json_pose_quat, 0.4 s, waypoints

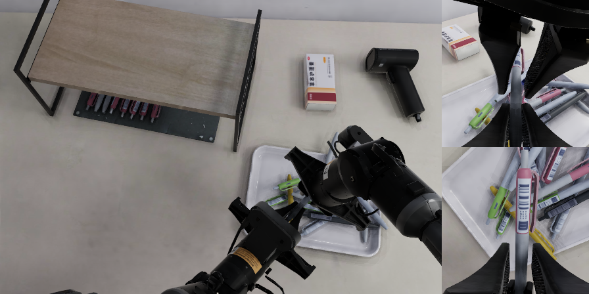R 299 -145 127, 13 15 -98, -65 -73 -20, 19. L 266 -115 125, 70 -60 -39, -66 -76 0, 9. Camera 81 0 877, 37 2 -93, 5 -100 0
{"right": {"position": [0.299, -0.145, 0.127], "rotation": [0.096, -0.930, 0.352, -0.035], "gripper": 0.019}, "left": {"position": [0.266, -0.115, 0.125], "rotation": [0.193, 0.780, -0.292, 0.519], "gripper": 0.009}}

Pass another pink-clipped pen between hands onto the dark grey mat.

{"right": {"position": [0.297, -0.149, 0.149], "rotation": [0.098, -0.930, 0.353, -0.036], "gripper": 0.020}, "left": {"position": [0.255, -0.094, 0.114], "rotation": [0.185, 0.785, -0.282, 0.520], "gripper": 0.000}}
